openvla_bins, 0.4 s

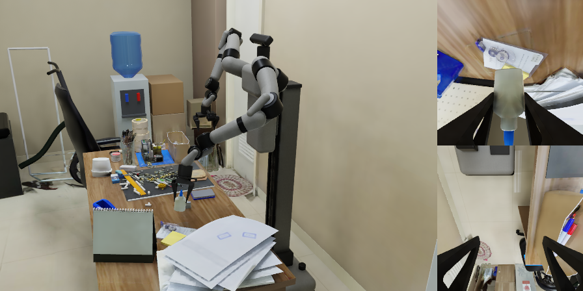R -70 -96 2240, 0 94 34, -95 11 -30, 89. L -146 210 1538, -14 99 -8, 99 14 1, 41. Base. Camera 847, 0 -94 -34

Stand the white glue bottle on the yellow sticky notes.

128 128 128 128 128 128 255 130 159 61 76 160 116 0 128 128 128
